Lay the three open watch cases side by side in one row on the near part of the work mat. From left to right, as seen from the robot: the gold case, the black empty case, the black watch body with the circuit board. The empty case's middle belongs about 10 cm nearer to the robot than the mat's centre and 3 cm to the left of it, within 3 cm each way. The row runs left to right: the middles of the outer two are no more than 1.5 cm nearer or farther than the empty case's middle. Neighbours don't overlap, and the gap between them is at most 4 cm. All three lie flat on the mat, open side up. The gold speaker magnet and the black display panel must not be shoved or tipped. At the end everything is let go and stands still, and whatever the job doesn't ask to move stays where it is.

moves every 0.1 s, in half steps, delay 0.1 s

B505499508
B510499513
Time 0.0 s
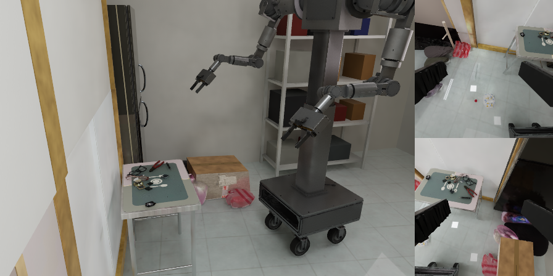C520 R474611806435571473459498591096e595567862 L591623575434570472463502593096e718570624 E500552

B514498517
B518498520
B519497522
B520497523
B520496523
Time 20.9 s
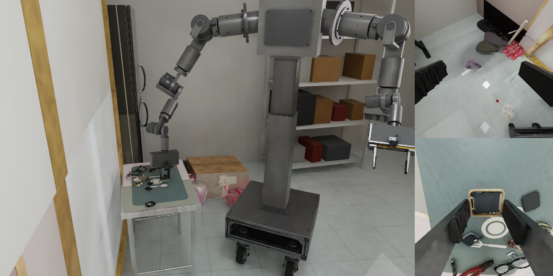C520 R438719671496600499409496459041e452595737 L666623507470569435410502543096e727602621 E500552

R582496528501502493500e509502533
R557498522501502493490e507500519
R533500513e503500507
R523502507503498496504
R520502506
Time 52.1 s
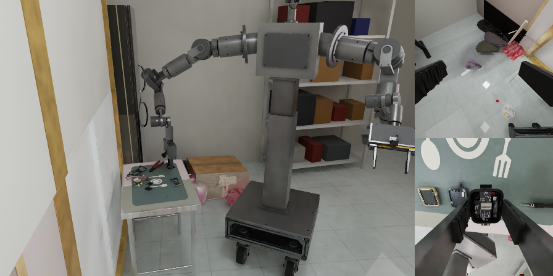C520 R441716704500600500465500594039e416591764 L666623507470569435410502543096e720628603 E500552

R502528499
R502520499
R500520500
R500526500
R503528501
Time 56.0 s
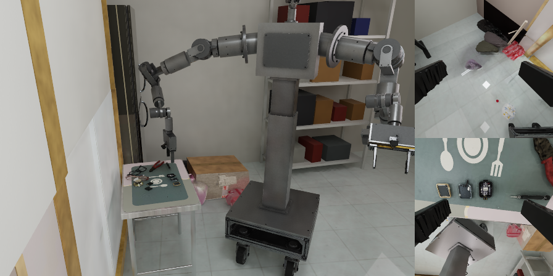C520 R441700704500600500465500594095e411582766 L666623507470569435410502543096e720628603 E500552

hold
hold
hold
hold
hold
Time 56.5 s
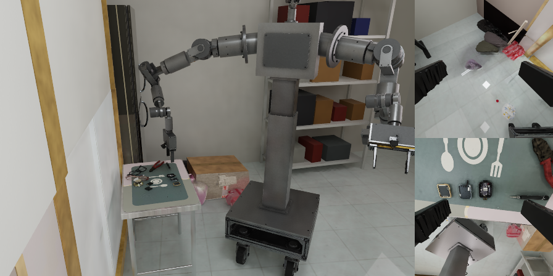C520 R441700704500600500465500594095e410582766 L666623507470569435410502543096e720628603 E500552

hold
hold
hold
hold
hold
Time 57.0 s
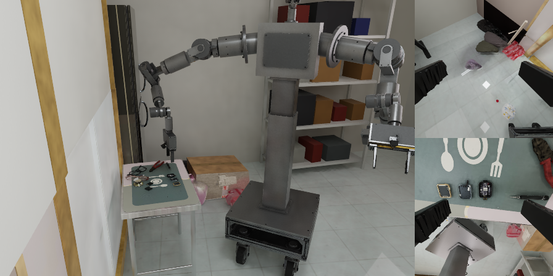C520 R441700704500600500465500594095e410582766 L666623507470569435410502543096e720628603 E500552

hold
hold
hold
hold
hold
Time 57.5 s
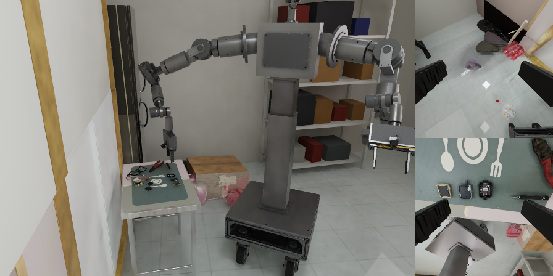C520 R441700704500600500465500594095e410582766 L666623507470569435410502543096e720628603 E500552

done
